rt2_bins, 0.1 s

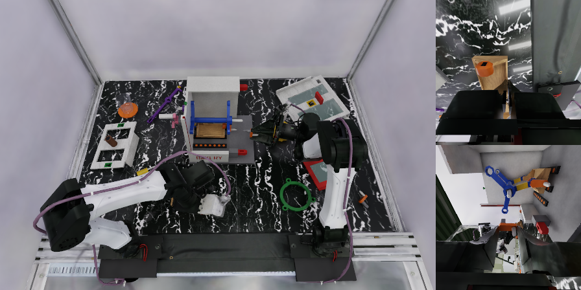R 367 -110 130, 27 96 1, -2 1 -100, 40. L 115 125 67, -3 -21 -98, -97 22 -1, 3. Camera -183 11 959, 52 1 -86, 0 -100 -1

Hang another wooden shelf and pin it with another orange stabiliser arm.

0 128 128 128 128 128 128 255 136 122 132 129 127 129 255
